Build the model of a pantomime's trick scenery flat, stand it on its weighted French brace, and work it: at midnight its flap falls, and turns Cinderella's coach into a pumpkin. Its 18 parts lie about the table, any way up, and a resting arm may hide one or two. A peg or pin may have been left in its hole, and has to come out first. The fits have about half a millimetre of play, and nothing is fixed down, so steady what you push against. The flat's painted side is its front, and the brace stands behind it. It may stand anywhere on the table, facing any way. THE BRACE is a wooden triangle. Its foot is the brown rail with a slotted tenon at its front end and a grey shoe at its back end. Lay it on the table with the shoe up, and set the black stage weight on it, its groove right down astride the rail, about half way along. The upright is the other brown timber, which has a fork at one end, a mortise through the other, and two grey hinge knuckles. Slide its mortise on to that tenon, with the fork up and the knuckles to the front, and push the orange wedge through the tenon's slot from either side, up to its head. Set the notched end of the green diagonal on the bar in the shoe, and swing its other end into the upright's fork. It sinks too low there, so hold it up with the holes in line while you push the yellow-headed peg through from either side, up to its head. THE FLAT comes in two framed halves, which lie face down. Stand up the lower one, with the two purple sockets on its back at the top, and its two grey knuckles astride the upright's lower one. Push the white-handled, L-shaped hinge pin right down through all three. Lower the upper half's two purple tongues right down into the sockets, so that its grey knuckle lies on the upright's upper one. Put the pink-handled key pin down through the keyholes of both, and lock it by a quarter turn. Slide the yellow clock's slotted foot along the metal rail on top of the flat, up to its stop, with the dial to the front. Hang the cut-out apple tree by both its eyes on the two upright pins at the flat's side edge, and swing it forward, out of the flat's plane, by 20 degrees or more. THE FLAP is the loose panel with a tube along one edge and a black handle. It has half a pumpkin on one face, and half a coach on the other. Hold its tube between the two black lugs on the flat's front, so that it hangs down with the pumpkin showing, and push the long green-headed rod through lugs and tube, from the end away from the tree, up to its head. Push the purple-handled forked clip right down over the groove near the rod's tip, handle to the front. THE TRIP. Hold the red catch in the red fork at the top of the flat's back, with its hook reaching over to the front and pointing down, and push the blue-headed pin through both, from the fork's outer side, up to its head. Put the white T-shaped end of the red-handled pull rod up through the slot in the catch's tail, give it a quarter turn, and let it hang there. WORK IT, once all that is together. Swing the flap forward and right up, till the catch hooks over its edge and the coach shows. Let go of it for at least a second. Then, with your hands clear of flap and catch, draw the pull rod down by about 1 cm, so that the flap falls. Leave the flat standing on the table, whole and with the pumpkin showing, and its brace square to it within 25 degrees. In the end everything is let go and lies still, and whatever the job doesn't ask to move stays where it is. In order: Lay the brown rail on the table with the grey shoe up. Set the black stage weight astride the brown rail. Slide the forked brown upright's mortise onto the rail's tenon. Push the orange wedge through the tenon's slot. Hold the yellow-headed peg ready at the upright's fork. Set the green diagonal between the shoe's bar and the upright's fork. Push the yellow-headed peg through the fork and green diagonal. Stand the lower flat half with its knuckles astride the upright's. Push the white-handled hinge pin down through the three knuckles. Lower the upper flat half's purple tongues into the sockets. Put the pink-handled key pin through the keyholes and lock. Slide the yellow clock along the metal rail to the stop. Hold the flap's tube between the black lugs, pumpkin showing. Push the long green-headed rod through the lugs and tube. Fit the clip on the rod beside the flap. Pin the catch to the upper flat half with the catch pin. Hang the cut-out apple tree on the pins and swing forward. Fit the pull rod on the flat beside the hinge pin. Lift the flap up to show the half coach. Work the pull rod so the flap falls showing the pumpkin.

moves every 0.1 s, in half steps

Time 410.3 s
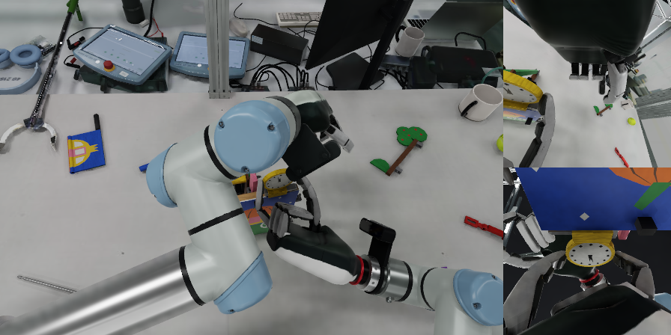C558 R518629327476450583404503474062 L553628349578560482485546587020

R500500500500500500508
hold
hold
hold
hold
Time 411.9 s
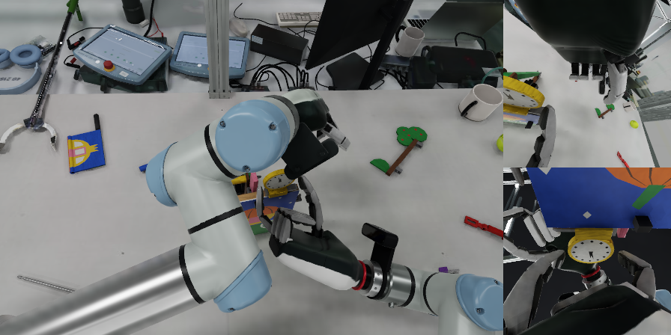C558 R520631325476450583404503474072 L550629353577562485481545587022

R512524458 L443498590512474509505
R511522461 L421494611518468512500
R509516469 L411492619520466513500
R504510484 L401484621521466515500
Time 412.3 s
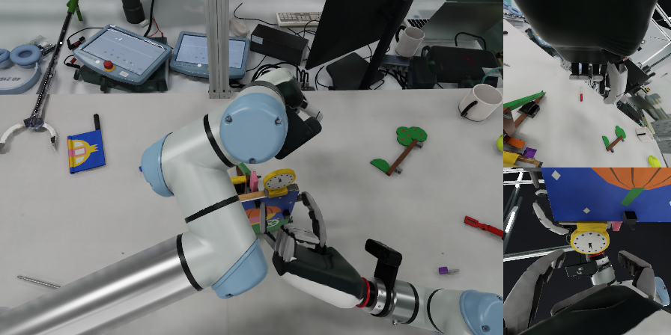C558 R522635318476450583404503474072 L536629372573568507461533586022

R502504492 L398480616523466516500
L393472611525468516500
L389468608525470516500
L382464604525470516500
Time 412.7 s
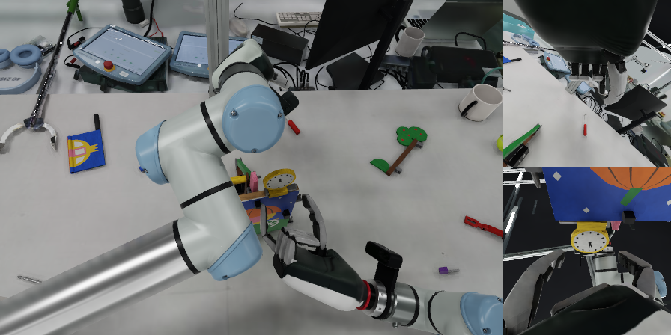C558 R522635318476450583404503474072 L517624391562572531442516580022

L376464601527470518500
L376456595529470519500
L375452590530472521500
L374444584530474521500
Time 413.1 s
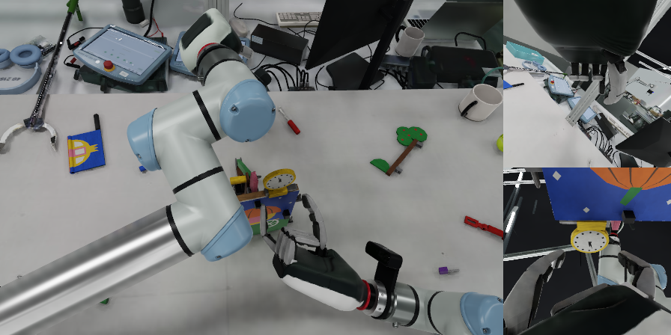C558 R522635318476450583404503474072 L495617408546571554428494569022

L373438580532474522500
L375430572532476524500
L376424568533476526500
L380416561535480528500
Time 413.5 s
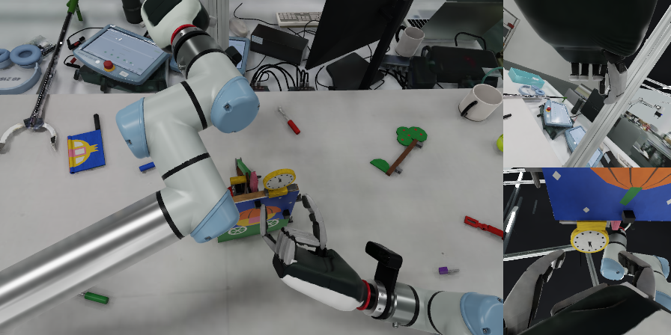C558 R522635318476450583404503474072 L473604421526563573421470554022

L382410557537480529500
L388402550540484534500
L395394546539484536500
L405386540542488542500
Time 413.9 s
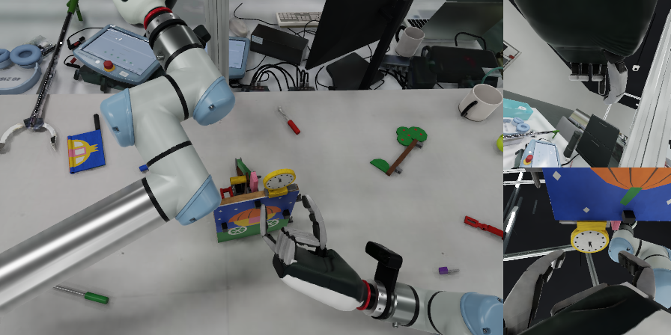C558 R522635318476450583404503474072 L453586430506546589426442535023

L416380536541490544500
L433378532545496555500
L450374530545498562500
L483394531541508573500
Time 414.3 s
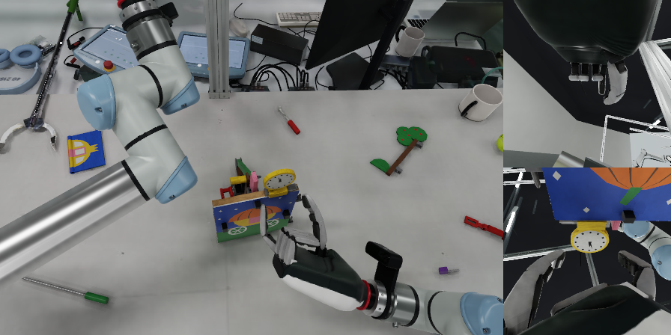C558 R522635318476450583404503474072 L443564435492519598452413513023

L503414531536510576500
L531464534525520580500
L541498536518522582500
L547556537504528581500
